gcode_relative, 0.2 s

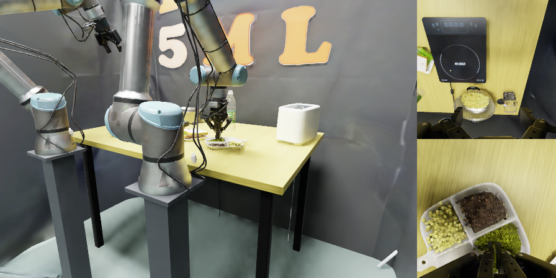R 458 -213 40, 0 0 -100, -24 97 0, 5. L 381 361 424, 49 -2 -87, -1 100 -3, 88. Camera -479 -763 311, 81 52 -25, 54 -84 0

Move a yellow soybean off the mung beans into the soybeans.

T1 G91 G1 X-0.3 Y-11.1 Z0.9 A0.0 B0.0 C0.0 S0.3
